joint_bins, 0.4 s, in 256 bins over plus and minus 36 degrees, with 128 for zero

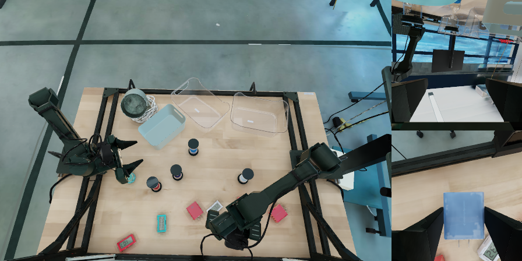R joints 35 119 90 -47 -14 -44, -277 -107 68, -33 7 -94, 20 98 0, 48. L joints -50 31 2 16 -75 -20, -10 241 175, 40 -91 -5, 90 41 -14, 80. Camera -264 23 935, 41 0 -91, 2 -100 1

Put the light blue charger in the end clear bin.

102 117 122 122 134 150 16 128 128 128 128 128 128 255
